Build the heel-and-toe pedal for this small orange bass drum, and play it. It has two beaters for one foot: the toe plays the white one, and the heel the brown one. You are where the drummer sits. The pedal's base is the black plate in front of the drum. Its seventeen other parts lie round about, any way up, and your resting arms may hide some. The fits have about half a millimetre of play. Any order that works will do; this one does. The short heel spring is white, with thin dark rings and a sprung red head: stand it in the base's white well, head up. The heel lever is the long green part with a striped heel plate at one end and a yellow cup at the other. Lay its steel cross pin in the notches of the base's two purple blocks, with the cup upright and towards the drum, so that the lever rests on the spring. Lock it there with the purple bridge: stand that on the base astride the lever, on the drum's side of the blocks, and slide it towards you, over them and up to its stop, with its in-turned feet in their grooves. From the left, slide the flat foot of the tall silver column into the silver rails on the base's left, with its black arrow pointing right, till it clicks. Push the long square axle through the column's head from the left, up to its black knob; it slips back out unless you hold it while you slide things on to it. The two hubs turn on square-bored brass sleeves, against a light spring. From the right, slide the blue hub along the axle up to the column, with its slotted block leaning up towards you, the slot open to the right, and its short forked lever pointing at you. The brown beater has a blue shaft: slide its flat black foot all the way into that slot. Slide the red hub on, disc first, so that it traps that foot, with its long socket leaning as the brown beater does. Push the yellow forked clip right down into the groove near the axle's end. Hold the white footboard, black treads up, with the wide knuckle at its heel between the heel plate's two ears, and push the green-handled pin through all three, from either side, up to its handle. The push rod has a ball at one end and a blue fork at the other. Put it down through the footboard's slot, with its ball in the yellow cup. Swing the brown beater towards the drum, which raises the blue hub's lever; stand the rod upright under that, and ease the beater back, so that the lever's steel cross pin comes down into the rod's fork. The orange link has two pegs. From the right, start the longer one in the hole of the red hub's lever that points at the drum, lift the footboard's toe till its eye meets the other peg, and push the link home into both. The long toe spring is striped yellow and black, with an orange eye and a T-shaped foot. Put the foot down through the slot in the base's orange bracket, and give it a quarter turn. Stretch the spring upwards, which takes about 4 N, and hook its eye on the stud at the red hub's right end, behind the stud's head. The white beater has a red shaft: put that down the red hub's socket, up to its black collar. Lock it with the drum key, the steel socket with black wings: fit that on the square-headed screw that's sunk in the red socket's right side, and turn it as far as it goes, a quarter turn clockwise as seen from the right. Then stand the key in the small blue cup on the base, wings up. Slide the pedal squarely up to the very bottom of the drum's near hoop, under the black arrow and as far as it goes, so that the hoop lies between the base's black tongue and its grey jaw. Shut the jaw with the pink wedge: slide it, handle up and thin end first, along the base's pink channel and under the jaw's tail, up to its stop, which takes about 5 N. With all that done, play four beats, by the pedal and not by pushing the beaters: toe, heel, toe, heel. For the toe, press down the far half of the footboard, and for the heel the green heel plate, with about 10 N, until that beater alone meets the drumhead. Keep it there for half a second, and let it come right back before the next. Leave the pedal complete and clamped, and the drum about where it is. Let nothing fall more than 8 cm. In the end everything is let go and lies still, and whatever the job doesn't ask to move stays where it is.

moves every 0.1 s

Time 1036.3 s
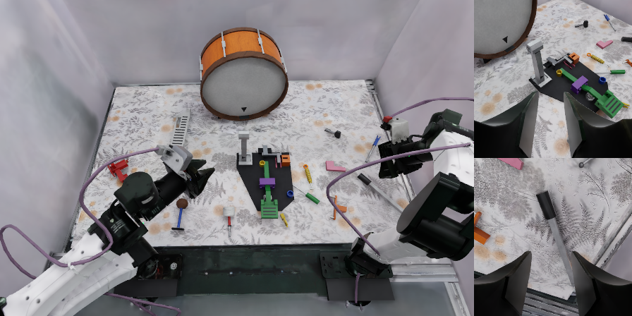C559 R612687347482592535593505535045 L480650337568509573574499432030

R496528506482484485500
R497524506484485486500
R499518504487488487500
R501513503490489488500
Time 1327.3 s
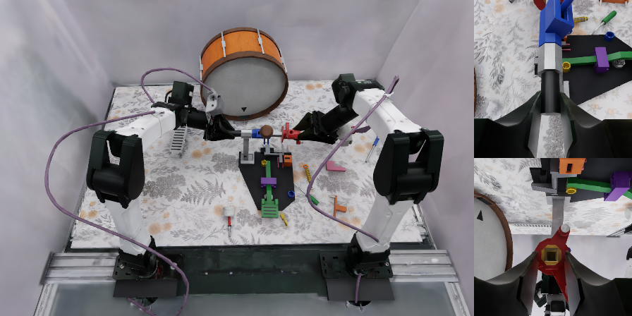C559 R545678377449586505494502400028 L496675379596529495494503400020

R486497499495498499490
R486497499497498499490
R489498500499499500490
R493499500501500500490
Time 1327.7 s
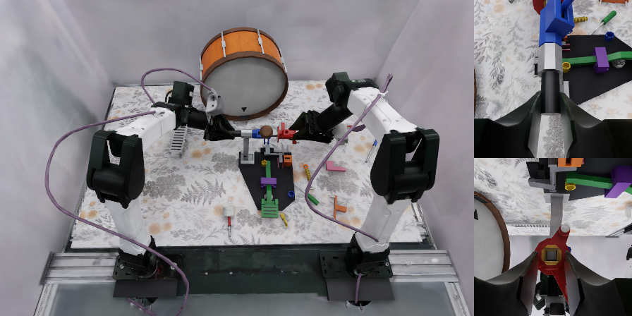C559 R541677377449586503495500400028 L496675379596529495494503400020

R493499500502501500490
R492499500501500501490
R492498499499500502490
R493498499497499502490
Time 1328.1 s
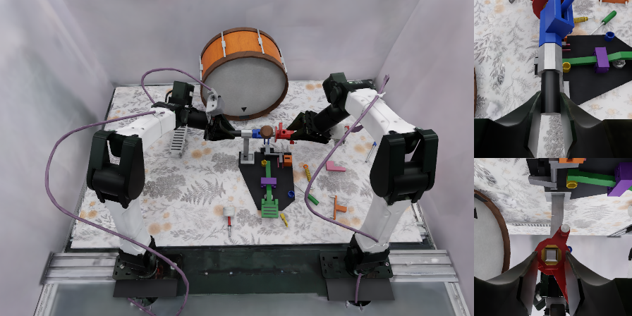C559 R539678377449586504494501400028 L496675379596529495494503400020

R494498499496499502490
R492498499497498501490
R491498500499498501490
R490498500501498501490
R489498500502498500490
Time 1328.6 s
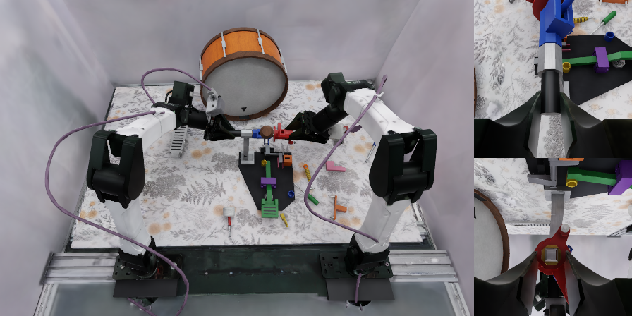C559 R538677377449586504494501400028 L496675379596529495494503400020

R491499500500499500490
R494499500498500500490
R496499500
R498499500
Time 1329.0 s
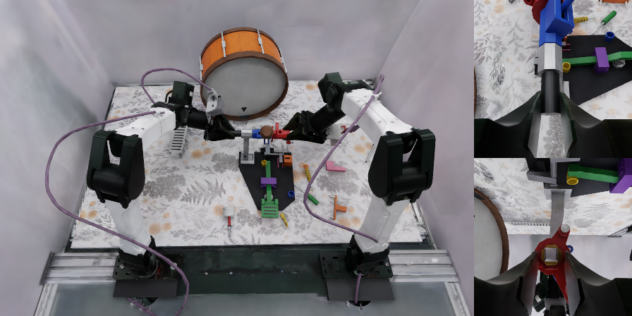C559 R537677377449586504494501400028 L496675379596529495494503400020

R498499500
R498499500
hold
hold
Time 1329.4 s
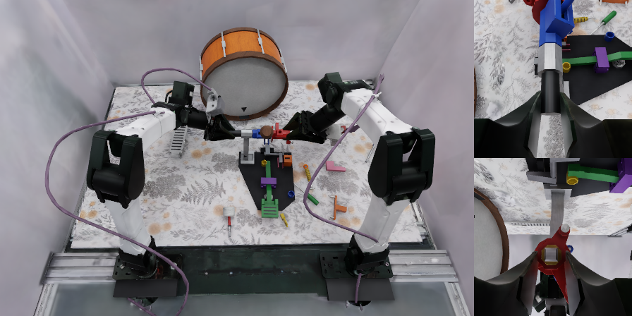C559 R537677377449586504494501400028 L496675379596529495494503400020

hold
hold
hold
hold
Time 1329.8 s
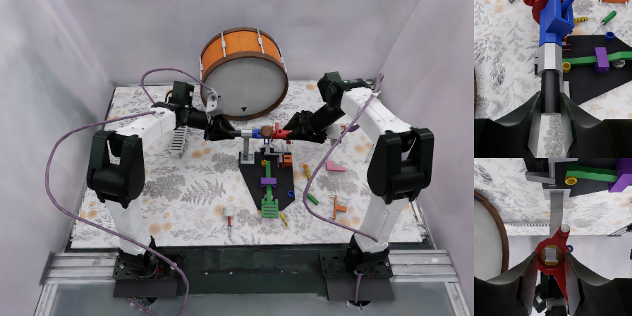C559 R537677377449586503494499400028 L496675379596529495494503400020

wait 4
R499499499
R497497499499500502490
R494496499498500503490
R494496499497500503490
R494496499500500503490
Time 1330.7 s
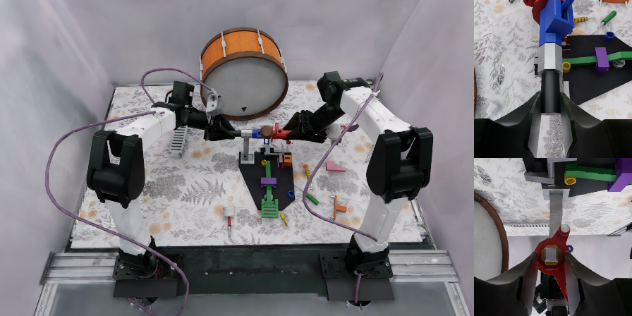C559 R536677377450586501494498400028 L496675379596529495494503400020

R494496499503500503490
R494496499505499504490
R494497499507499504490
R497498499505500502490
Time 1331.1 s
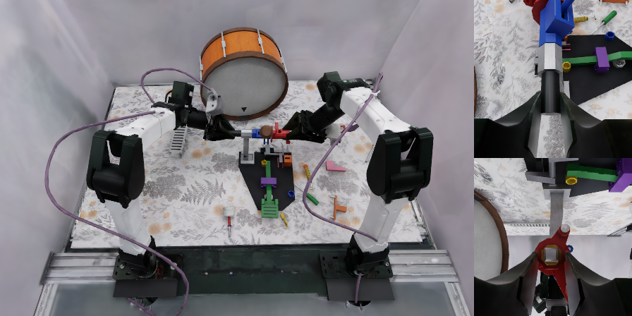C559 R536677377449586503494500400028 L496675379596529495494503400020

R500499500502501501490
R500499499500501500490
R500499499
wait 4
R500499499500501500514
R500499499500501500512
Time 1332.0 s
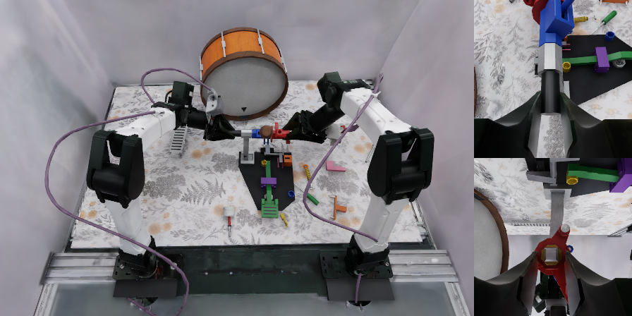C559 R536677377449586503494500400033 L496675379596529495494503400020

R500499499500500500512
R504500500
R507501502
R507501502
R507501501
R506501501
R505501500
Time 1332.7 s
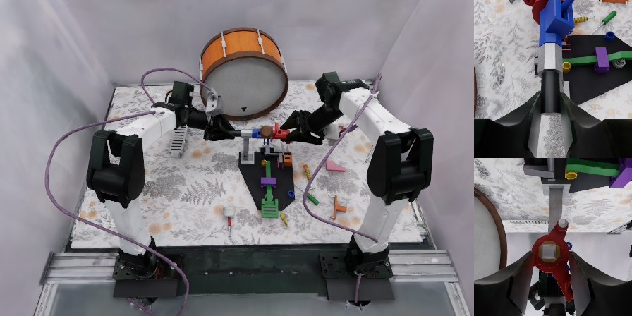C559 R535677377448585503494500400039 L496675379596529495494503400020

R504502500
R503503500
R502503499
R501503499
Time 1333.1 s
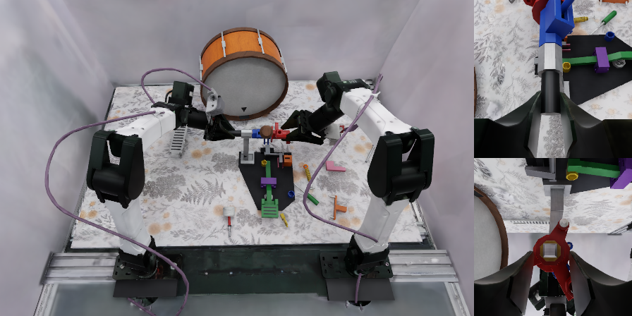C559 R535677377448586504494501400039 L496675379596529495494503400020

R501502499
R501502499
hold
hold
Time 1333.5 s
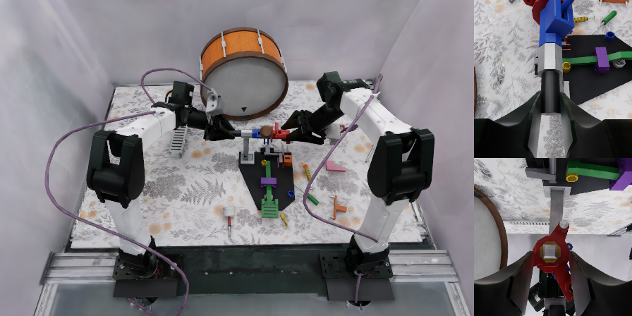C559 R536677377449586504495501400039 L496675379596529495494503400020

L500500500499500500514
L500501500499500500512
L500500500499500500512
hold
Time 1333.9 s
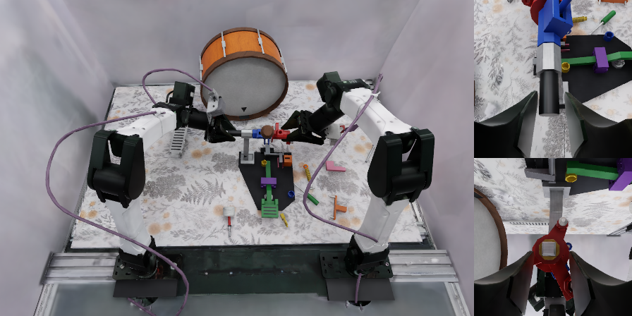C559 R536677377449586503495501400039 L497676379596529495494502400032

L498499501
L498498501
L499498501
hold
L500498500
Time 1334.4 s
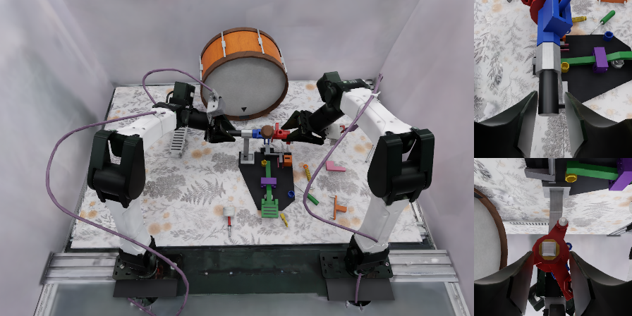C559 R536677377449586503495501400039 L497676378596529495494502400032

L500498501
L500498501
L500498500
hold
L500498501
L500498500
L500498501
L501498500
L500498500
L500498501
L500498501
L501498501
L501498501
hold
L500498501
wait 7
R502497500 L496499500
R504494500 L492499500
R508487500 L485497500
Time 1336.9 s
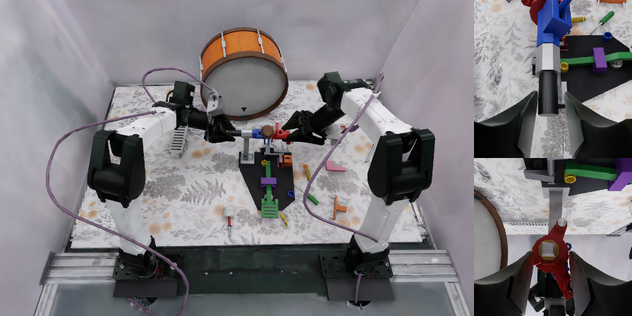C559 R536677376449586503494499400039 L496675378595529494494501400032

R511480500 L478496501
R513473501504498500500 L473491500501500501500
R514472498505497500500 L473488498
R515474494509494499500 L481479488502504504496
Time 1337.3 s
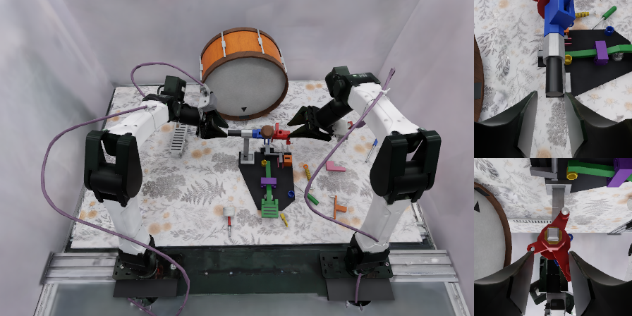C559 R541672377450586504494501400039 L490671380595531496495504400031

R516474492513491498500 L489471479503506507500
R513474492515490498500 L494473477503506507500
R513474492517489497500 L494473472503506509500
R513477491518489496500 L493472467504506511500
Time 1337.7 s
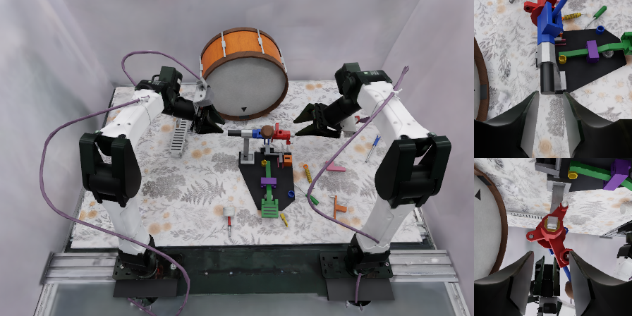C559 R545667376450586509502511401039 L488663377593535493490506401028

R515481490518488495500 L494465464506507512500
R517483489519488494500 L494462459507508513500
R518483491521487494500 L493464455507508514500
R516485493521488494500 L492473457505508513500
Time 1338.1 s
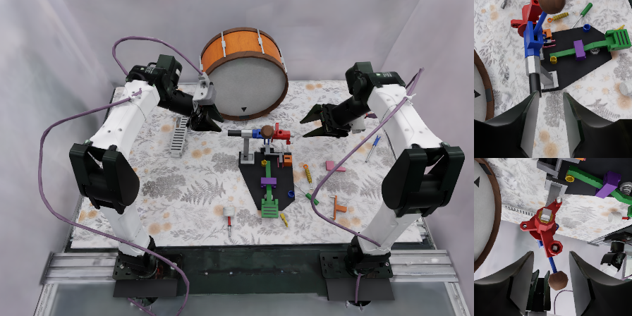C559 R549664373451586514510522403039 L488652369590543490483513402028

R518484494523487492500 L500487455503510516500
R520484494525485490500 L508499455502512519500
R522484494526485489500 L516512455501514521500
R523484494527485488500 L519518458502514522500
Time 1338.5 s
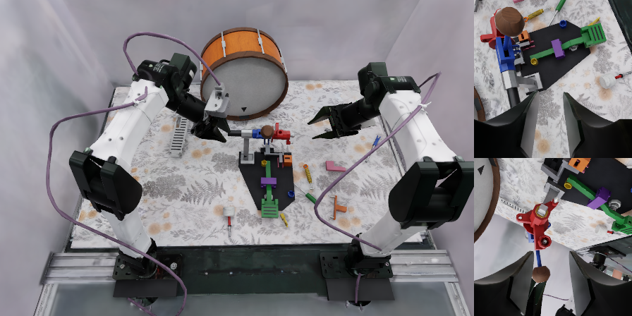C559 R555661369455586525525539411039 L494649355580557479466512407028

R518487496523487490500 L511516470503510518500
R518488497522487489500 L510516473505509518500
R519488497523486488500 L511516473505509518500
R517491498520489489500 L508513478505507516500
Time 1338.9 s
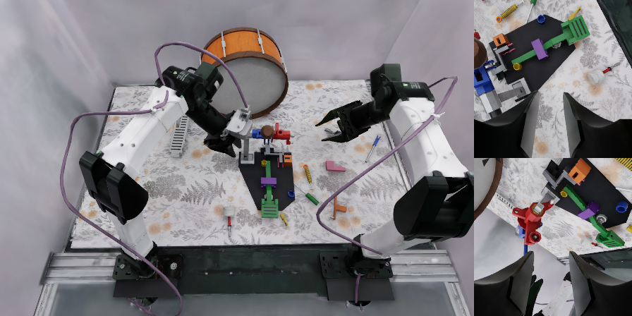C559 R560659366458584533537549421039 L500653346567569471453509413028

R518489497521488487500 L510514473506508517500
R519488497523488486500 L510515473507508518500
R516490499520490488500 L505513480506506515500
R519490498521489486500 L507513476508508516500
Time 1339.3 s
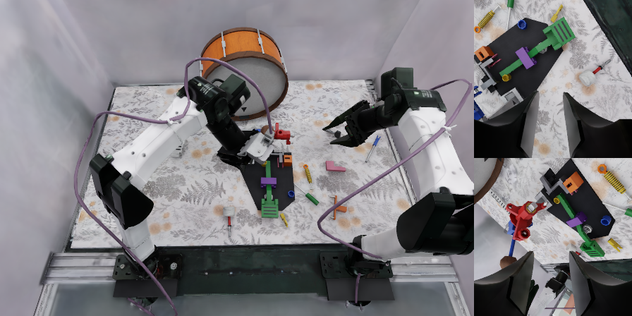C559 R564657363462583541549556433039 L506657336554578468441508420028

R521488499522488484500 L507514475510508517500
R517491500519490486500 L504512482509506515500
R520490499520490485500 L506513477510507515500
R521489499521489483500 L506513477512508516500
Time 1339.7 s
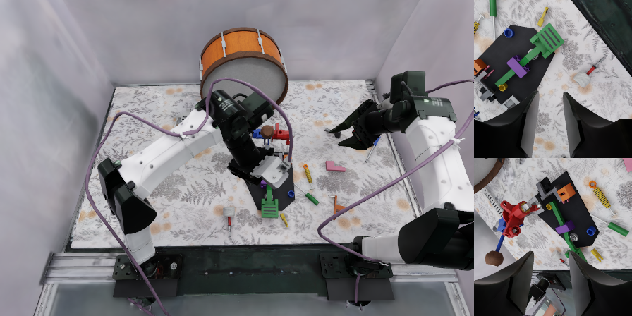C559 R568656361466581547559558444039 L510659328543585469433507426028

R518491501518491486500 L502512485510505513500
R520489501520490483500 L505511479513507514500
R521489500521489481500 L505512478515508514500
R525490498522488478500 L510517478517509515500
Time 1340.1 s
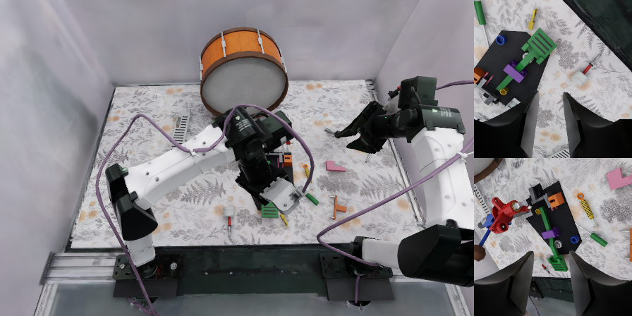C559 R573655357471579555572555458039 L514661318530592476424508436028

R528488497523488476500 L515522478518511515500
R526487499522488476500 L518531492517509514500
R524489500520489477500 L520538505516507513500
R522490502518490479500 L520537514515505510500
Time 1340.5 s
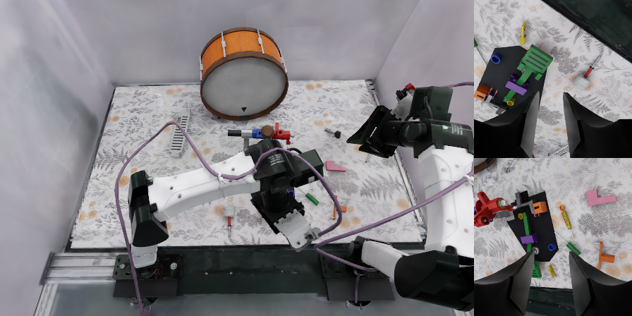C559 R579654354479574563585546474039 L520670310514598484415504448028

R521490503517492480500 L522538516514505508500
R521489503516492480500 L523538513513507507500
R521488503516492480500 L524538511513508507500
R522488502517493479500 L524540509513510507500
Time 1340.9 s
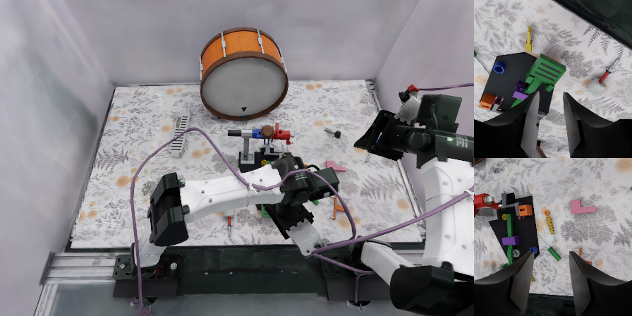C559 R583653351484572568591537483039 L526680311507599491413502452028

R521489502516493479500 L521538509512510507500
R519488503515494480500 L517534509511509506500
R516487506513495483500 L513524509510507504500
R516487507512496484500 L510519508509507503500
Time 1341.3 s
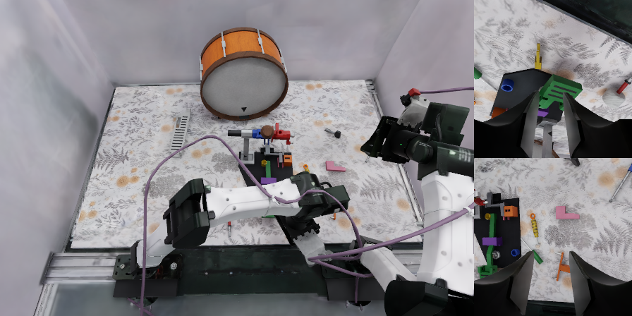C559 R588653349490567573597523492039 L532692311500600498409500459028

R516489506511497484500 L508516507508506503500
R516489505511497485500 L507516506508506503500
R515488505511497486500 L505516506507505504500
R514487506511498488500 L504514506507505504500
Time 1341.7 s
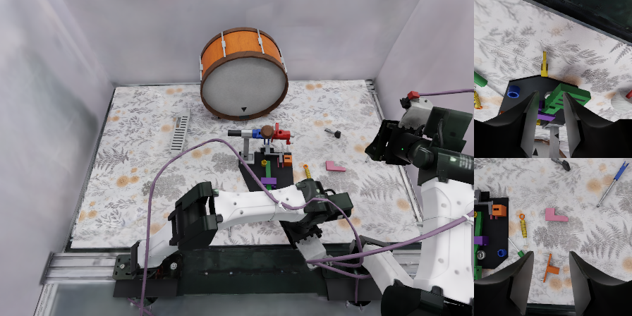C559 R590652348494565576599514496039 L534696311499600502408500462028

R512488507510498489500 L503512506506505503500
R511488507510498488500 L503511506506504503500
R512488506510498488500 L502511506506504503500
R512487506510499488500 L501511506505504504500
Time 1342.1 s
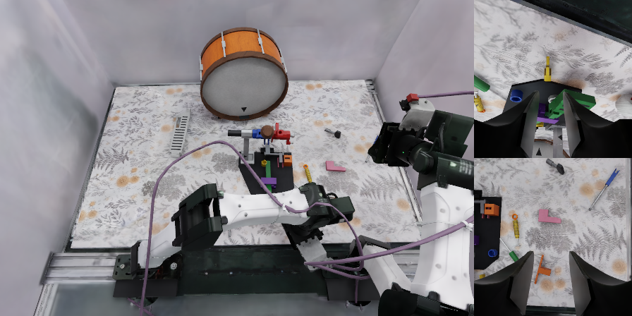C559 R592652347496563577600508499039 L535698311498600504407500463028

R510488507509499491500 L500509506505504503500
R508488508508500493500 L499505506504503503500
R507489509507500494500 L499503506504503502500
R507490509507500495500 L498503505504503502500
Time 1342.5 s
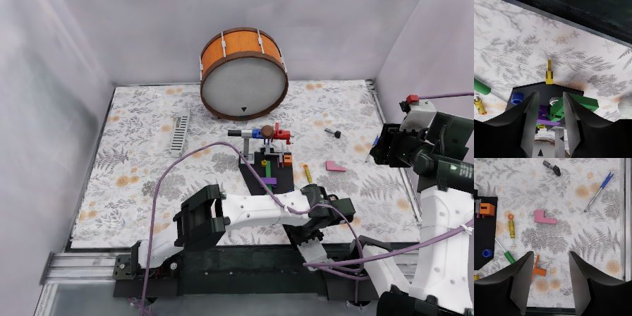C559 R593652347497562578600505500039 L536699311498600504407500464028

R507490509507500495500 L498503505504503503500
R506490508507501496500 L497503504504502502500
R504492506505501497500 L497503503502502502500
R502494504504500498500 L497502502
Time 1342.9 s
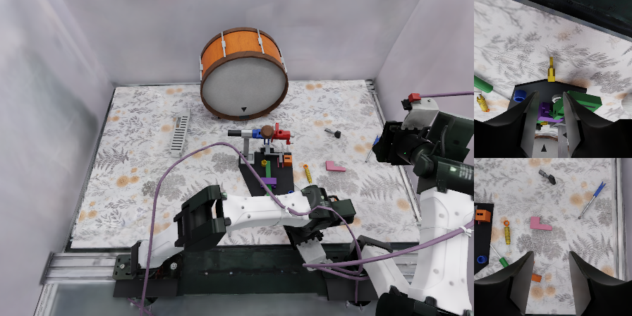C559 R594650348500558581600501500039 L536699312497600507406500467028

R501497502 L497503501
L497503500
L497503499
L497503499
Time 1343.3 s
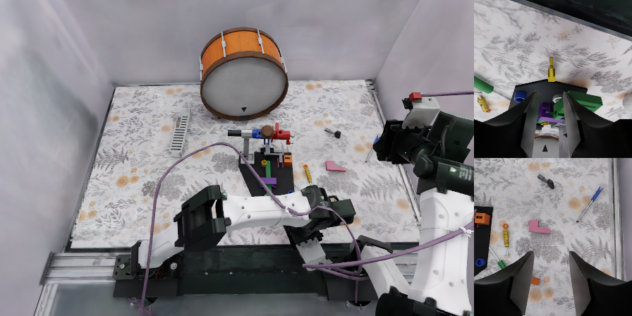C559 R594649349500557582600500500039 L536700312497600507406500467028

L498502499
hold
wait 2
L499502500
L498504499501501500500
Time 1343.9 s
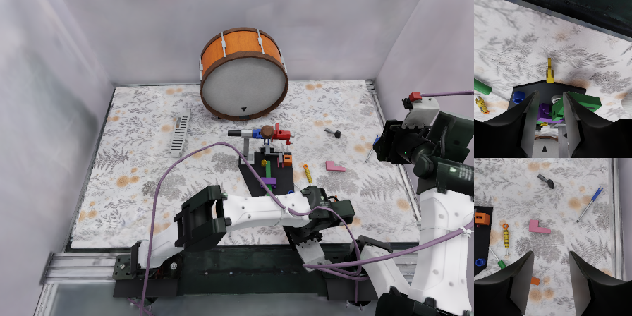C559 R594649349500557582600500500039 L536700312496600507406499467028

L499506500
L500507501
L503503501
L503504501
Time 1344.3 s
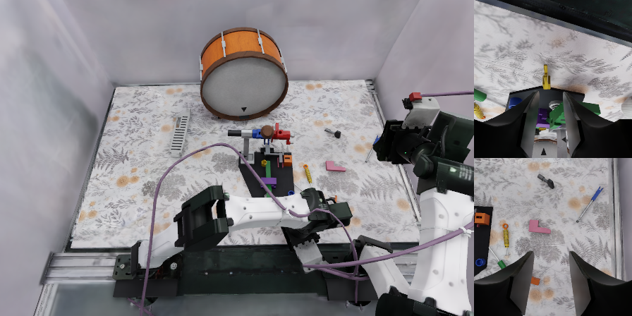C559 R594649349500557582600500500039 L534703312495600507406498467028

L502505502501500499500
L503505502
L502506502502500499500
L502508502
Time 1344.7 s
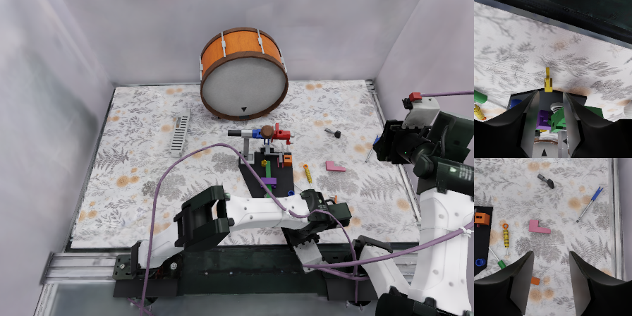C559 R594649349500557582600500500039 L535705313496600508405499467028

L500509502
L502509502
L502509502
L502509502502500499500
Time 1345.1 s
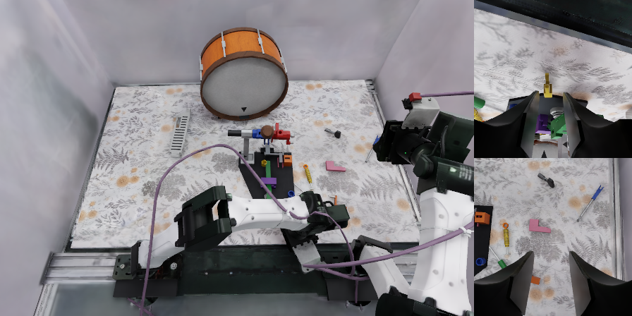C559 R594649349500557582600500500039 L535707313496600509405499467028

L501510502
L501510502
L502508502
L503506502
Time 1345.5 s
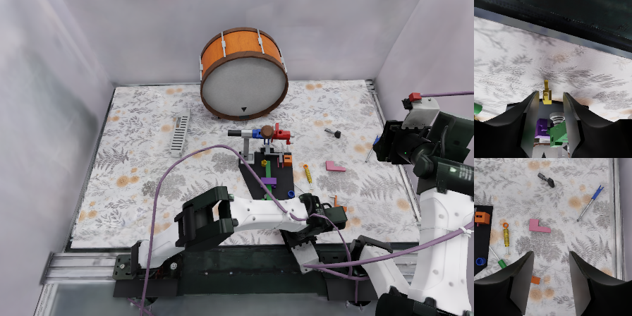C559 R594649349500557582600500500039 L534710313496599510405499467028

L502506502
L501505502
L501503501
L501502501
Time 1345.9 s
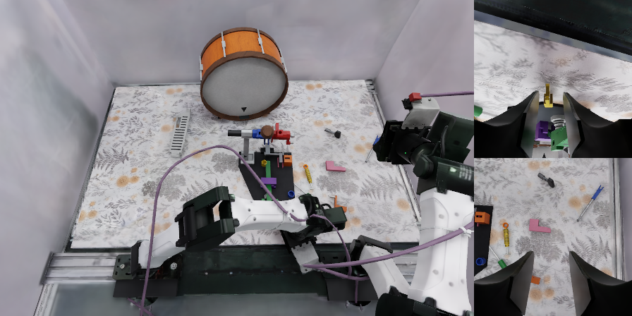C559 R594649349500557582600500500039 L535711313496599510405500467028

hold
hold
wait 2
L501500500501500500471
L500499500501500500471
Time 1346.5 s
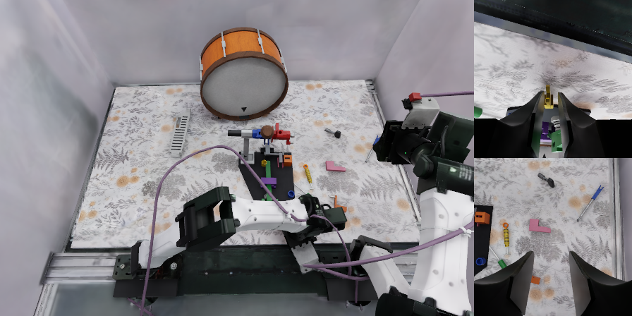C559 R594649349500557582600500500039 L535711314496599511405500467010

L500499500501500500483
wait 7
L500496499
L499491499500501500496
L499480499
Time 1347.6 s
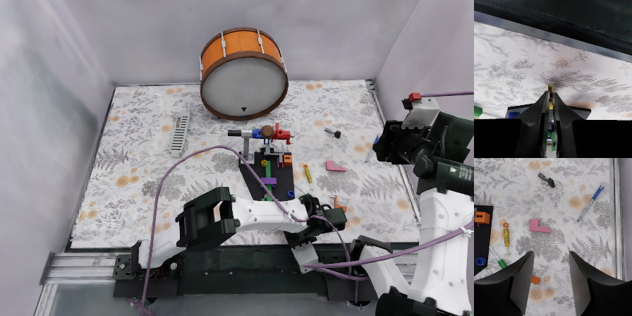C559 R594649349500557582600500500039 L535711314496599511405500468004

L499470500
L505458505499499494496
L512450510498497488496
L515446518497495482496
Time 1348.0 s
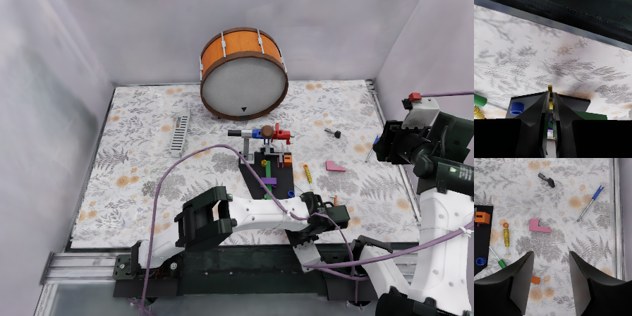C559 R594649349500557582600500500039 L535707314496599511405500468004

L518441524496492477496
L515451522496493480496
L510457522494489480496
L505462519492487481496
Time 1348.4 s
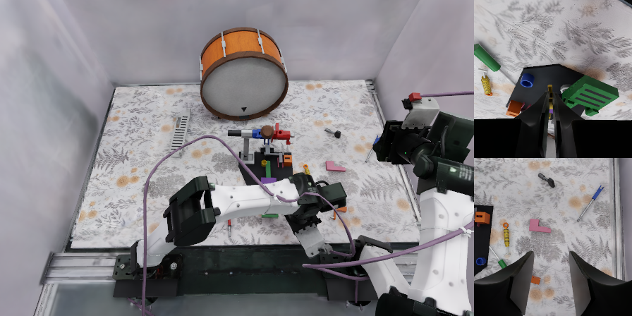C559 R594649349500557582600500500039 L537696321510599509409513460004

L495467518489482483496
L485470519487478485496
R495497500499498498500 L477477515485476488496
R489494500498495497500 L473484510483475491496
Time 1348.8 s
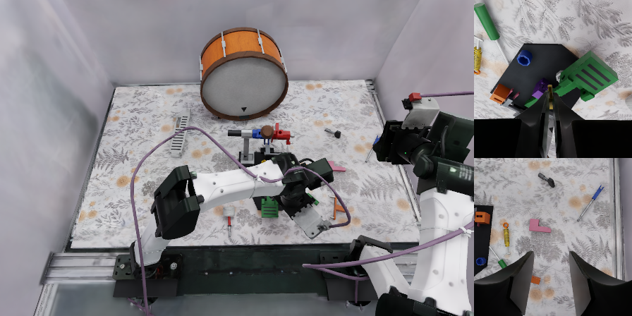C559 R594649349499558582600500501039 L532691327518598503420516442004

R480486498497490492491 L472488504482475493496
R472476498497486488491 L471490500482475494496
R470468496498483484493 L469491496482475496496
R471468493498483483500 L468491494482475497496
